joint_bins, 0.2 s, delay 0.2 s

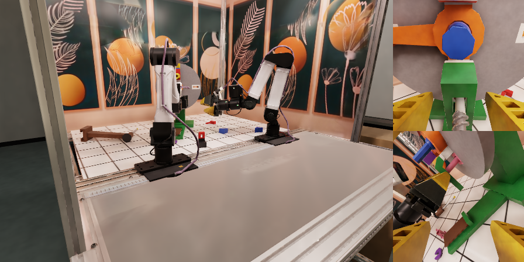R joints 42 80 12 62 1 42, 277 -71 147, 77 63 -12, 42 -63 -65, 69. L joints -36 103 36 67 -2 -1, 384 32 180, 83 -56 0, -56 -83 2, 59. Camera -667 608 328, 80 -54 -26, -55 -83 0

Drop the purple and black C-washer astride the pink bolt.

128 128 128 128 128 128 192 130 101 132 72 130 129 151
